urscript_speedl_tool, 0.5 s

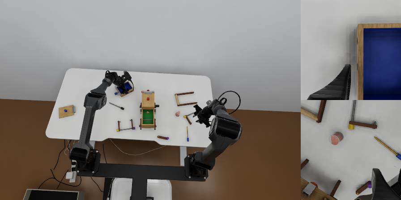R 310 1010 406, -19 97 16, 50 24 -83, 27. L -176 1161 714, 22 97 13, 52 0 -86, 99. Camera 1200, 2 89 46, 100 -2 0

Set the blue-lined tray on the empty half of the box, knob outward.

speedl(in_tool([0.000, 0.000, 0.000, 0.00, 0.00, 0.00]), a=5) # right
rq_move(184) # right
speedl(in_tool([0.000, 0.000, 0.009, 0.00, 0.00, 0.00]), a=5) # left
rq_move(1) # left
